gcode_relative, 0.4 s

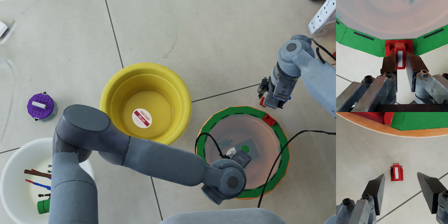R 458 -298 89, -11 6 -99, 40 92 1, 45. L 192 -99 144, 4 -4 -100, -71 -70 0, 12. Camera 112 53 1433, 23 -1 -97, -6 -100 0

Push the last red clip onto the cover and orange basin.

T1 G91 G1 X-0.4 Y0.2 Z-1.3 A-0.1 B0.0 C0.3 S45.8
T2 G91 G1 X0.0 Y0.0 Z0.0 A0.0 B0.0 C0.0 S0.0
